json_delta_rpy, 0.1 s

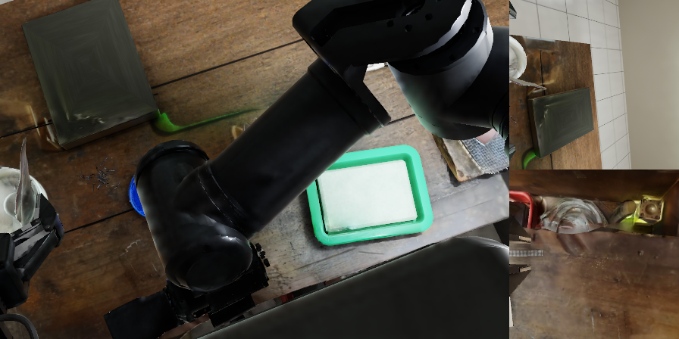R 199 41 27, 0 0 -100, 100 9 0, 22. L 354 237 224, 81 -9 -58, -13 -99 -3, 107. Camera 147 20 853, 23 -9 -97, -35 -94 0

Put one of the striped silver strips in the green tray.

{"right": {"position": {"x": 0.2, "y": -0.1, "z": -2.3}}}
